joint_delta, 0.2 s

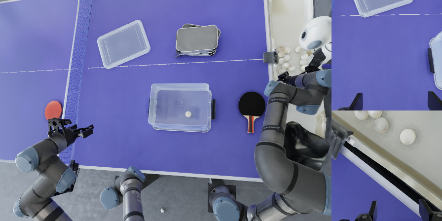R joints -112 -127 -80 -54 105 33, 668 -639 829, 23 19 -95, -77 -56 -30, 62. L joints -45 -54 -111 -85 71 42, 377 370 1157, 47 0 -88, -1 -100 0, 88. Camera 306 -200 1943, 18 21 -96, 4 -98 -20

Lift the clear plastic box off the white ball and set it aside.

R504503492500507491499 L500500500500500500501
